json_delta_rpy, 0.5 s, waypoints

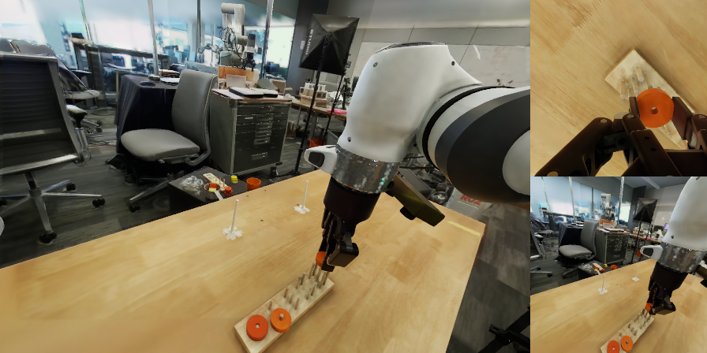R 516 256 97, 2 0 -100, -71 70 -2, 36. Camera 380 560 399, 67 -60 -45, -61 -78 12

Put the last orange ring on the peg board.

{"arm": {"position": {"x": -11.4, "y": 109.2, "z": -28.3}, "rotation": {"roll": -0.3, "pitch": 1.4, "yaw": -1.7}, "grip": 0.00}}
